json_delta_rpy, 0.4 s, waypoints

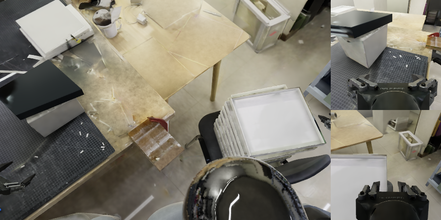R 427 -576 162, 76 8 -64, 10 -99 0, 44. L 303 576 150, 72 -41 -56, -50 -86 -1, 102. Camera -25 89 1115, 48 -3 -88, -7 -100 0

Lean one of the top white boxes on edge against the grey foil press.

{"right": {"position": {"x": 36.4, "y": 8.6, "z": -43.8}, "rotation": {"roll": 0.0, "pitch": -0.3, "yaw": -0.2}, "grip": 0.42}}
